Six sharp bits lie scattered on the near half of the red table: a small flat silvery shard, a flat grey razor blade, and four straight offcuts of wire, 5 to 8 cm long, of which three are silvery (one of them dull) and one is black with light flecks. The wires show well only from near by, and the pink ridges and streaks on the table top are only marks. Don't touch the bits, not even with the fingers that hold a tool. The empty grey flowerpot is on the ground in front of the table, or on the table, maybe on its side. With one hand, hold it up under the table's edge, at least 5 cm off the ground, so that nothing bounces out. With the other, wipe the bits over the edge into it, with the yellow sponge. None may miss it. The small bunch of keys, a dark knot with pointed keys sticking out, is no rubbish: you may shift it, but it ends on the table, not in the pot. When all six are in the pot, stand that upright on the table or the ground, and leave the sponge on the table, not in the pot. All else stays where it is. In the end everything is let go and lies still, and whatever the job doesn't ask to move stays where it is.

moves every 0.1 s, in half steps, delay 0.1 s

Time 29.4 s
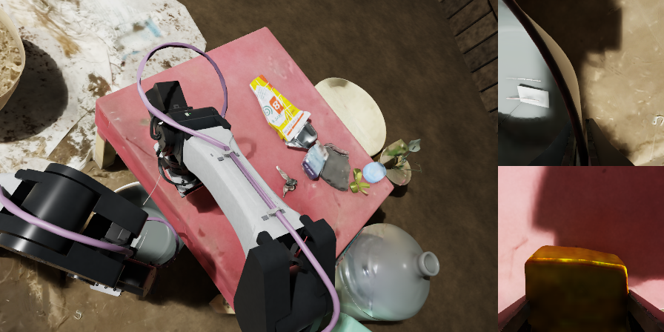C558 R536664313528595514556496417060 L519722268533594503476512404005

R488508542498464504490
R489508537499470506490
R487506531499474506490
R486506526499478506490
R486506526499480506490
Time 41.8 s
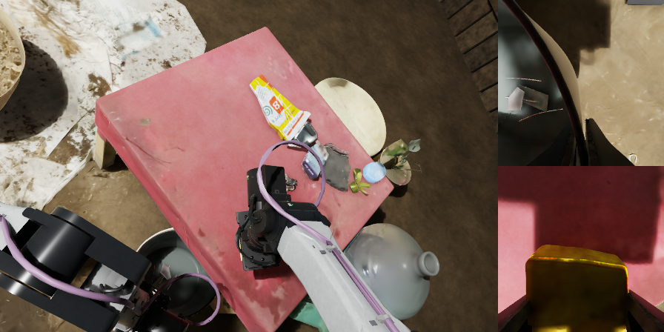C558 R574664278529596500514496401060 L538723244533594496456512411005

hold
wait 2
R502510499 L497520495
R502518499 L493540493
R502528499 L485560489
R501534494 L479568488
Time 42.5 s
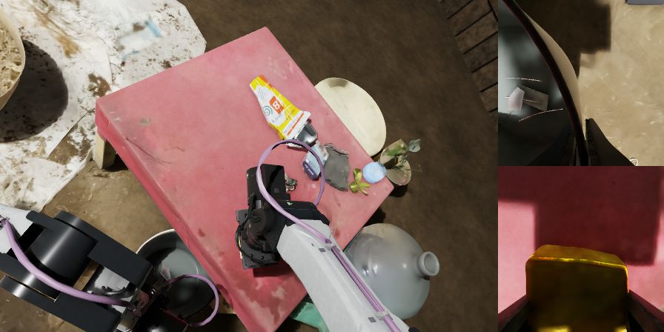C558 R574665280529596502514498401060 L537728243533594496455512411005

R502530489 L486548490
R502528489 L498536489
R500524490 L506528491497496495495
R502524489 L508526490498496494495
R501520487 L501528494
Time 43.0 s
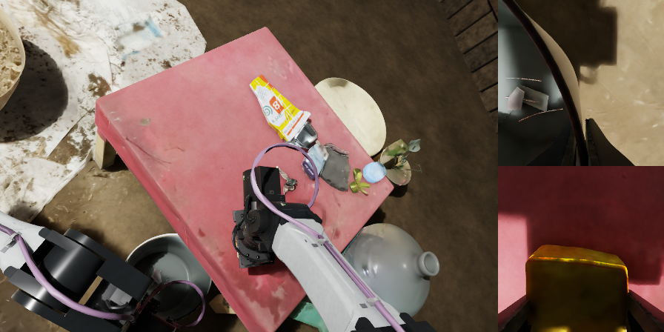C558 R574669280529596502514498401060 L535738241532595495455511411005

R501514487 L496528498
R501510487 L497524499
R501510484 L501514502
R501510484 L498516501
R501508487 L497520502
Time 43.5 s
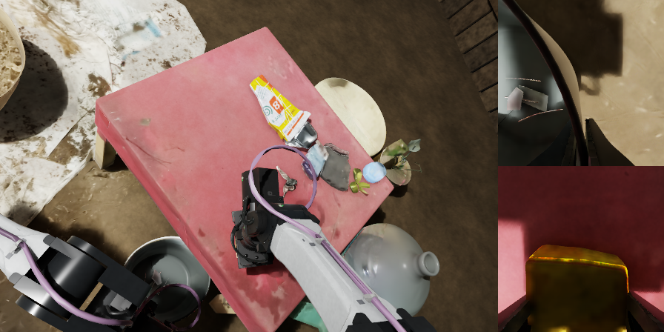C558 R574671280529596502514498401060 L535741240534594497455513412005

R502506489 L494524502
R502504489 L492526503
R500504490 L491526501
R500502490 L491526501
R500502490 L488526501
